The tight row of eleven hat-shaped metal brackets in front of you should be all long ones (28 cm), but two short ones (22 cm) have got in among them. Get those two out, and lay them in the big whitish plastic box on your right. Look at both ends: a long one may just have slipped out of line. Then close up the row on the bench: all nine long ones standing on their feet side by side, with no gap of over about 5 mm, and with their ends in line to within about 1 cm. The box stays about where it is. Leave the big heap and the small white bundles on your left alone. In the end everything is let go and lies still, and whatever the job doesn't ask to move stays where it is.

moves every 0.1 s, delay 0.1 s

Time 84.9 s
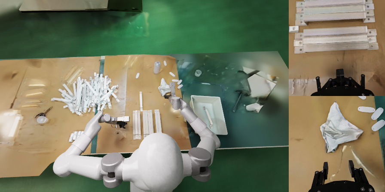C566 R554777374494579561600500510046e609732273 L459790308553585503505500400000e392706240

R474504504
R475504504
R470506506
R462507506
R475504504
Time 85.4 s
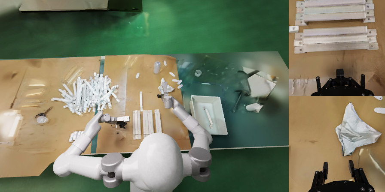C566 R537781377493579561599500511046e597735279 L459790308553585503505500400000e392706240

R475504502
R470507502
R461508500
R475505500e477505502
R476506498e476506500
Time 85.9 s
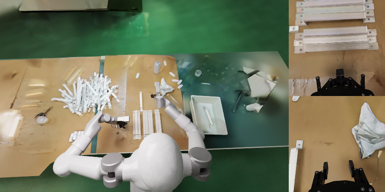C566 R524783378493579561599500512046e587736283 L459790308553585503505500400000e392706240

R470510496499502500500
R462511494
R473506496
R476506495500501500500
R472509493500503500500
